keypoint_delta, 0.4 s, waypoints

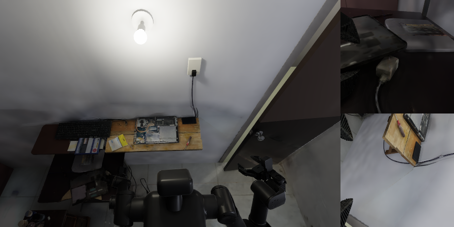R 427 1069 379, -36 58 73, 90 1 44, 95. L -616 1596 386, -78 57 26, 58 82 -3, 49. Camera 1206, -2 83 56, 100 2 0

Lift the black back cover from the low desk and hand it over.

L510506497474468499512516497
